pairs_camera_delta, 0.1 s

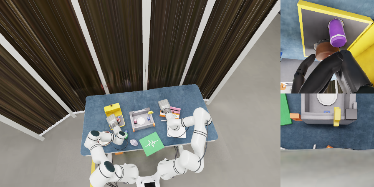R 183 140 1277, -26 58 77, -26 -81 52, 22, tips -17 98 107, -35 117 134, -30 86 77, -42 86 60, -61 80 54. L -213 248 1347, 44 22 87, -53 -72 45, 55, tips 13 87 122, 34 132 144, 31 83 84, 45 84 68, 61 80 58. Camera 1296, -3 -55 -83

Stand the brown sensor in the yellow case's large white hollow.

R: position x=+0 y=+0 z=+0 grip=+6 thumb thumb_x=+0 thumb_y=+0 thumb_z=-1 index index_x=+0 index_y=+0 index_z=+0 | L: grip=-12 thumb thumb_x=+0 thumb_y=-1 thumb_z=+1 index index_x=+0 index_y=+0 index_z=+0 little little_x=+0 little_y=+0 little_z=+0
